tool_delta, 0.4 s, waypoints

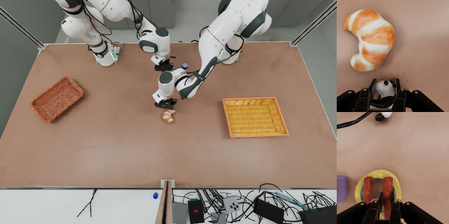R -39 866 639, 0 100 0, -100 0 -4, 18. L -18 916 383, 0 100 -1, -98 0 22, 41. Camera 938, -1 94 33, 100 1 0

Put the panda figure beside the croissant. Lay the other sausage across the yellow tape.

R500502501500500500490 L497501499500499499459
